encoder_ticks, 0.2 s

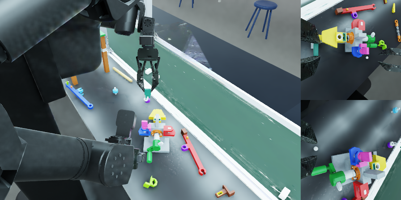R joints 72 -22 -1 -117 15 -3 20, 33 -198 72, 43 43 -79, 72 -70 0, 27. L joints -20 35 -60 -119 -30 26 -80, 211 -15 158, -29 -40 -87, -79 61 -1, 26. Camera -169 -601 717, 42 62 -66, 83 -56 0
2863,1799,2033,720,2213,2017,2280,27,1817,2443,1367,693,1710,2343,1136,26

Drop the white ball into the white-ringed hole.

2857,1799,2038,744,2215,2007,2271,27,1817,2443,1368,693,1711,2343,1136,0
